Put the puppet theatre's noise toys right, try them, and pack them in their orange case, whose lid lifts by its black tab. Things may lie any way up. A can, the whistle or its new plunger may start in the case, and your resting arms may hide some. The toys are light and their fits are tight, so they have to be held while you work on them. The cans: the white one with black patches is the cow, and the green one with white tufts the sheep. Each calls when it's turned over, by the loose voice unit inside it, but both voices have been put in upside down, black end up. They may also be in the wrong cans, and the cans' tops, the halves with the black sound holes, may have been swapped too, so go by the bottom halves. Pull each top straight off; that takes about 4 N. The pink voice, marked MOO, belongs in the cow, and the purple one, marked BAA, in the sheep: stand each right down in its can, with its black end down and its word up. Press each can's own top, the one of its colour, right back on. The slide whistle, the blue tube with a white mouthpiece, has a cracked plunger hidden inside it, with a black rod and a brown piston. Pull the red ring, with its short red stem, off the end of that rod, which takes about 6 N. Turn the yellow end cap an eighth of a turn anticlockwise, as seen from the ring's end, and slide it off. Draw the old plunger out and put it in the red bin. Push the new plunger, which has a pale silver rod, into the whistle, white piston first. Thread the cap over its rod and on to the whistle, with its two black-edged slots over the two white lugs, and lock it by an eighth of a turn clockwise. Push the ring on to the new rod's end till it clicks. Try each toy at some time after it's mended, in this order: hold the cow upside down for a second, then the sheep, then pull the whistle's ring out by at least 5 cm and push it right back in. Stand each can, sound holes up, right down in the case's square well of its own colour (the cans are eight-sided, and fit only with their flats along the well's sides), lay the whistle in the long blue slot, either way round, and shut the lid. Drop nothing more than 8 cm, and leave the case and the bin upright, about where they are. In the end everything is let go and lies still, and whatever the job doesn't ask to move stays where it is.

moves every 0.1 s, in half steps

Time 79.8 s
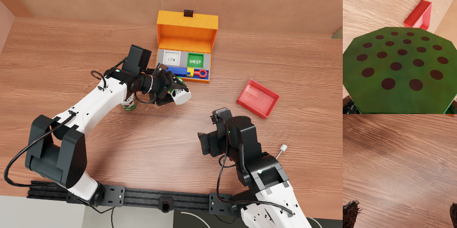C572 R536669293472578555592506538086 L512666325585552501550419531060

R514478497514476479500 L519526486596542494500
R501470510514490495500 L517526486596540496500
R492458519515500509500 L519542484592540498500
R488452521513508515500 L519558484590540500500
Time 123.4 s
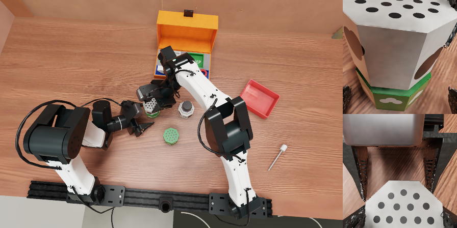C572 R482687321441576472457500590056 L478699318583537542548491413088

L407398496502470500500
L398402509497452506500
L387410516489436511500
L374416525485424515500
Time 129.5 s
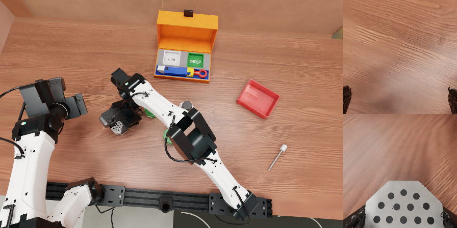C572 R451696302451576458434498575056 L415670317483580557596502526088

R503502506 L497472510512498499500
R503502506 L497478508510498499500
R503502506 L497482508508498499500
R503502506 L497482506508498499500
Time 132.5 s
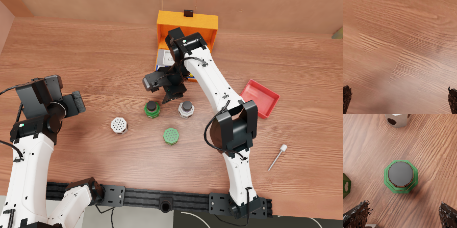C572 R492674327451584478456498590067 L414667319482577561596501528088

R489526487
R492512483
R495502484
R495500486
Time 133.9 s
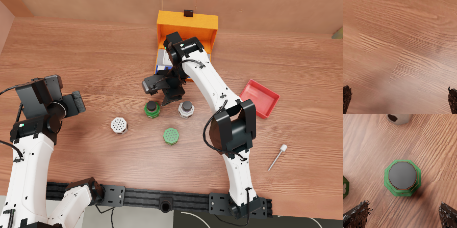C572 R491677326452585477456500590067 L414667319482577561596501528088

R500496498
R500496498
R500496498
R500496498
R500496498
R500496498
R500494498
R498494498
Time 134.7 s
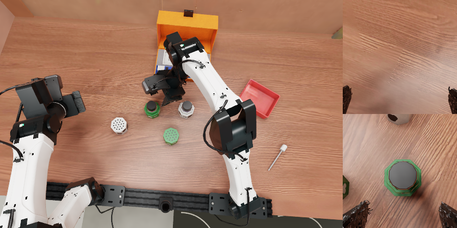C572 R491677326452585477456500590067 L414667319482577561596501528088

R500496498
hold
hold
hold
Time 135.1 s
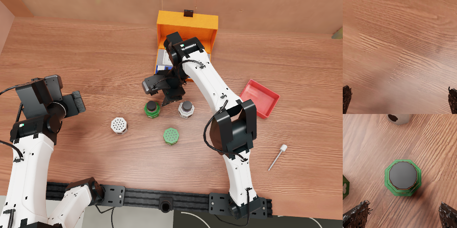C572 R491677326452585477456500590067 L414666319482577561596501528088

hold
R490510497
R479522494
R473536488
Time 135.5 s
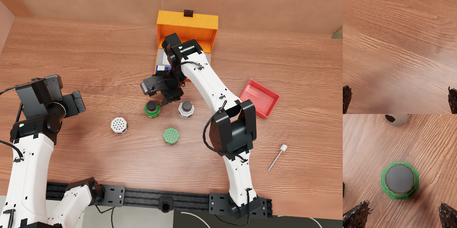C572 R490678326452585479456497590067 L414666319482577561596501528088

R473540484
R476562482492504495500
R478582482487504493500
R480578482487504493500
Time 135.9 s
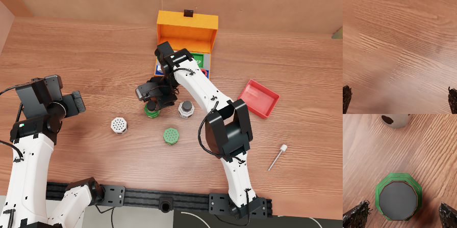C572 R484686324451585479456497590067 L414666319482577561596501528089

R480574482487504493500
R491564485487502493500
R499554488487502493500
R502524496494502497500
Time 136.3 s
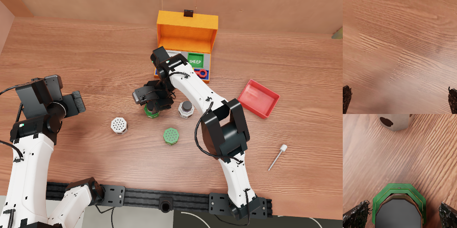C572 R482689322452585478456498590067 L414666319482577561596501528089

R500502502498502500500
hold
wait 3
R500502500498500500494
R500502500498500500494
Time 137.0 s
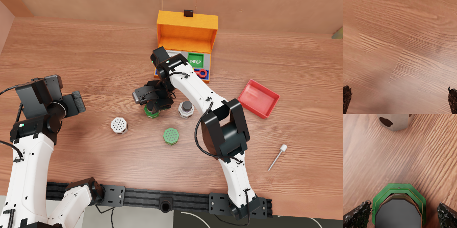C572 R482689322452585478457499590064 L414666319482577561596501528089

R500502500498500500488
R500502502500500500488
R500502502500500500488
R500502500500500500488
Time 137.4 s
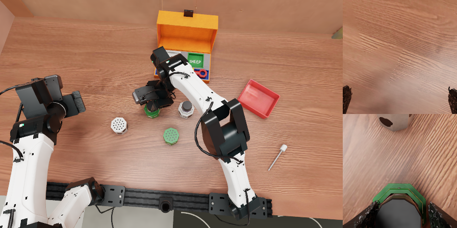C572 R482689322452585478457499590045 L414666319482577561596501528089

R500502500498500500488
R500502500498500500488
R500502500500500500488
R498502502500500500488
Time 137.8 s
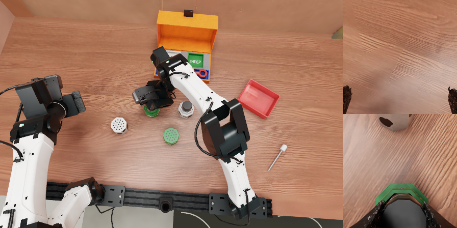C572 R482689322452585478457499590036 L414666319482577561596501528089

R500502500498500500494
R500502500500500500494
R498480504500500500494
R497458506502500502504
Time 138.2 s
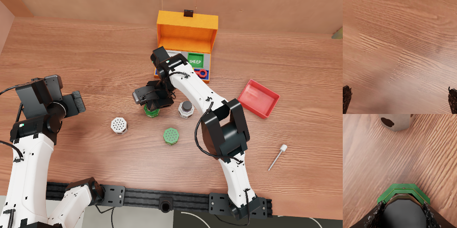C572 R482688322452585477457500590036 L414666319482577561596501528089

R495446510
R493444511506500503500
R495444508
R495440508506500503500
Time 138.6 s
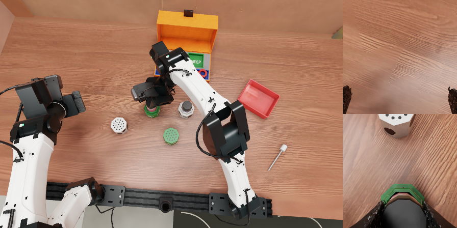C572 R482683322453585477457500590036 L414666319482577561596501528089

R495454508506500503500
R495468508506500503500
R505456514499512506500
R514434517491524509500
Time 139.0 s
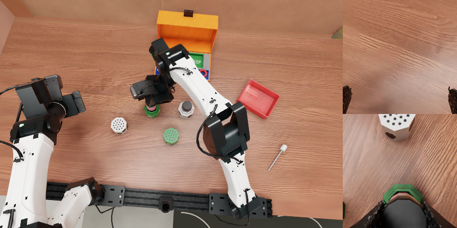C572 R482678322452585477458502591036 L414666319482577561596501528089

R520438518477548508500
R528450522463568507500
R532456517450582506500
R529464511442588507500
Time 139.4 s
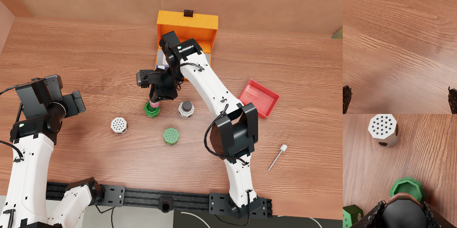C572 R486673324446581479483514598036 L414666319482577561596501528089

R527464510436588508500 L538510495509502485494
R529460507432588508500 L575520489519506468494
R529458507431588510500 L615524480533506447488
R529458507429586510500 L640528475538508428488
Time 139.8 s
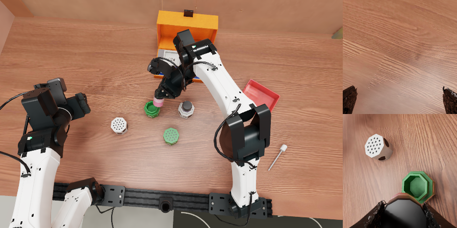C572 R491669326436575482525543587036 L421664319489569572596488526079

R531456507427584513500 L650520475537512414488
R531458507425582513500 L650520473530516405492
R531458507423580515500 L652524470519526400500
R531458507421578515500 L652526466509532399500
